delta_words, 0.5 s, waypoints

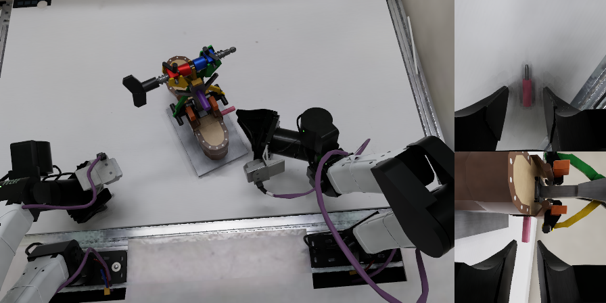R 22 701 325, -93 20 31, -13 -97 23, 25. L -307 780 163, 44 86 28, 53 0 -85, 44. Camera 804, -1 94 33, 100 1 0

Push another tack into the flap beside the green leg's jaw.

R right 0 open 1 L left 1 down 5 near 2 tipnear 1 tipleft 1 open 1
